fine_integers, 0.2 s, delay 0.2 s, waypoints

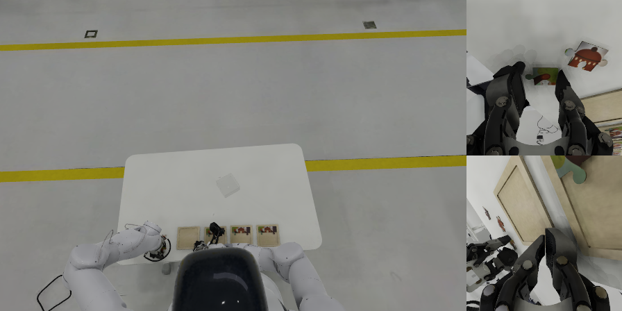R 363 144 12, 42 54 -73, -44 -58 -68, 0. L 354 311 13, -1 1 -100, 89 -45 -2, 34. Camera 27 -28 1445, 50 -2 -87, -7 -100 -1
36299,14439,1242,-22857,7636,-3081,0,35368,31101,1326,-26646,-16373,133,3378

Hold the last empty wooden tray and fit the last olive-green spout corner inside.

36285,14377,1269,-22851,7680,-2986,0,39263,26394,3712,-24783,-19105,173,2866
